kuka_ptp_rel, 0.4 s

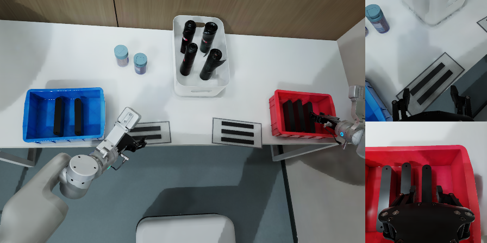R joints 66 59 -87 -65 96 27 -12, 588 -443 79, 61 -3 -79, -6 -100 0, 36. L joints -56 69 80 -100 -73 23 -3, 490 250 126, 59 -39 -71, -56 -83 0, 71. Camera 298 210 875, 29 -15 -94, -2 -99 15

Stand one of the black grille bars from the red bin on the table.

R: PTP_REL {A1 -3.11, A2 0.05, A3 -0.77, A4 -0.29, A5 -0.10, A6 -3.81, A7 0.21}
R: GRIP(32.2)
